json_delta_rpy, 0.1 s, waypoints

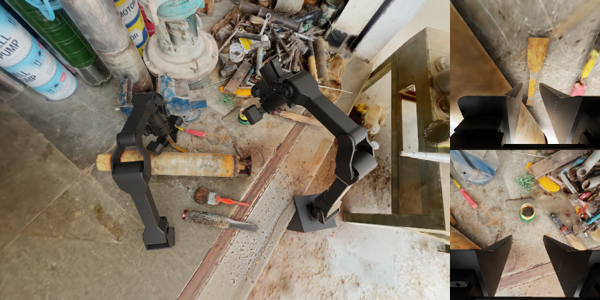R 406 -126 168, 31 15 -94, 43 -90 0, 54. L 370 251 46, -24 -16 -96, 83 -55 -11, 29. Camera 37 90 766, 35 -8 -93, -15 -99 3

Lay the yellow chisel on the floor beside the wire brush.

{"right": {"position": {"x": 0.1, "y": -0.7, "z": -0.3}, "rotation": {"roll": -0.2, "pitch": 0.0, "yaw": 0.5}, "grip": 0.64}, "left": {"position": {"x": -1.3, "y": -2.6, "z": -3.7}, "rotation": {"roll": 0.2, "pitch": 2.0, "yaw": -0.3}}}
